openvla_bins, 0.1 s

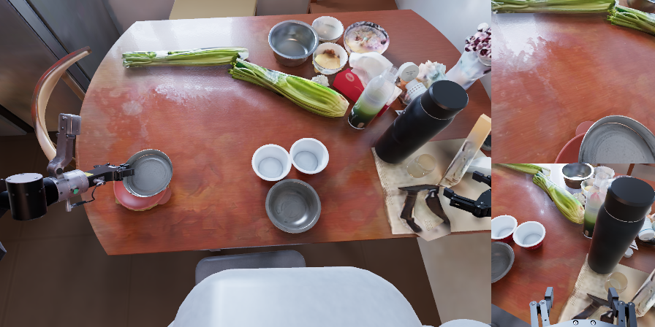R 444 45 586, -37 -45 81, 89 -42 17, 71. L -335 12 801, 38 -22 90, 92 17 -35, 4. Camera 822, 0 -37 -93

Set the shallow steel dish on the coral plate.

128 128 128 128 128 128 255 124 131 130 129 128 128 0
